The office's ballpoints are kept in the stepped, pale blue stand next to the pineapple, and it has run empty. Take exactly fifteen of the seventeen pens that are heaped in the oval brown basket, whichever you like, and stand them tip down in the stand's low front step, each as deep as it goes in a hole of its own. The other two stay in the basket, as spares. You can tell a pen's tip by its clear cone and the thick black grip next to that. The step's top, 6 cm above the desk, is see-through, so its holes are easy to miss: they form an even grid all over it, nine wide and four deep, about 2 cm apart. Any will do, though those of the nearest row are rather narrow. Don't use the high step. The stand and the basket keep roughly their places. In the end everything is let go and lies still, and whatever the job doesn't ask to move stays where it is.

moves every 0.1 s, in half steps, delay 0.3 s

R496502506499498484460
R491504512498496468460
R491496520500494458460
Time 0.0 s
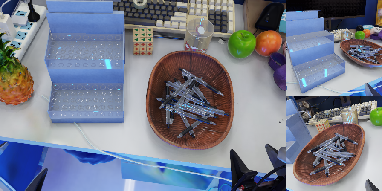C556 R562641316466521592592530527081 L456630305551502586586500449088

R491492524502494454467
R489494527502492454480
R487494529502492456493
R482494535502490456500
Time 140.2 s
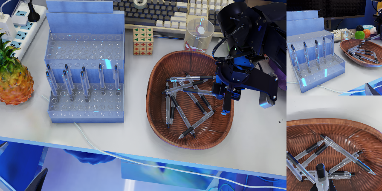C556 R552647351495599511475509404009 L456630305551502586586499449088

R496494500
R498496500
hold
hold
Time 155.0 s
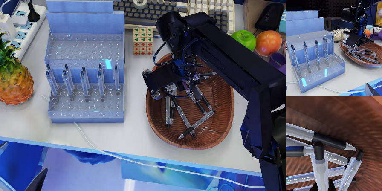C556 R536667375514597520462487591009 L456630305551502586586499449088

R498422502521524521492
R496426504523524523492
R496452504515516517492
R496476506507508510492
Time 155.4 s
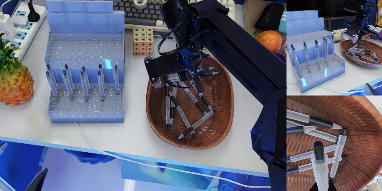C556 R537652375508595529475474593009 L456630305551502586586499449088

R498494502
R498496502
R498494502
R498494502
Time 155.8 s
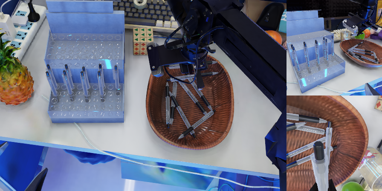C556 R536648375505594533481469593009 L456630305551502586586499449088

R498494502
R498494502
R500494502
R500496502
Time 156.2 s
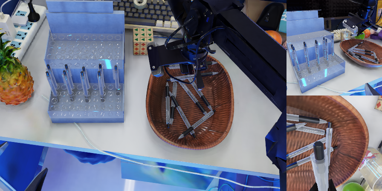C556 R536648375504594533482468593009 L456630305551502586586499449088

hold
hold
hold
hold
R490496497510512508492
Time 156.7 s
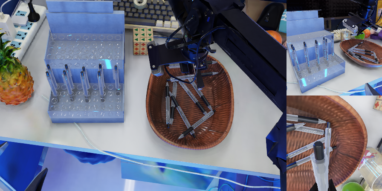C556 R536647375504594533482468593009 L456630305551502586586499449088

R478494493517522517492
R464490492523528521492
R460490492523530523492
R455488488523532525492
R451486483523532527492
R445484479523530527492
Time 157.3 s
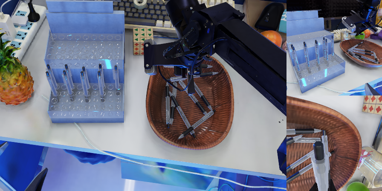C556 R530645372498589545503455589009 L456630305551502586586499449088

R443482479523530529492
R447482479520530531492
R451484481520530531492
R457484486520530533492
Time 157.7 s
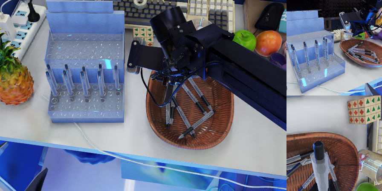C556 R520643368493582556524447581009 L456630305551502586586499449088

R459486488520528533492
R462486490520526535492
R464486490520526535492
R466486492518524537492
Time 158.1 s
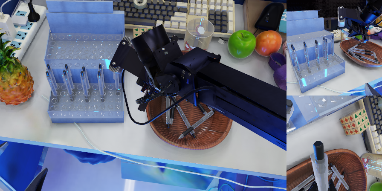C556 R511640363487573567547445569009 L456630305551502586586499449088

R468486494518524539492
R472486499518522539492
R474488499518522539492
R476488501518520541492
